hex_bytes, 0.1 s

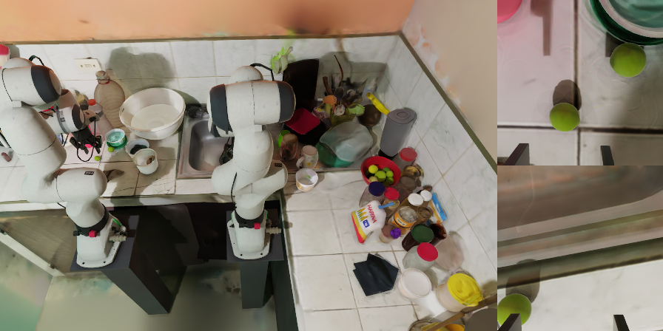R -40 1089 880, -3 99 -16, 99 1 -14, 66. L -759 1109 969, -1 100 -1, 100 1 7, 52. Camera 1189, 0 78 62, 100 0 0

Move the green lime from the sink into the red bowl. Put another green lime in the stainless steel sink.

7D87938298008008003FD8068017FC800800800692
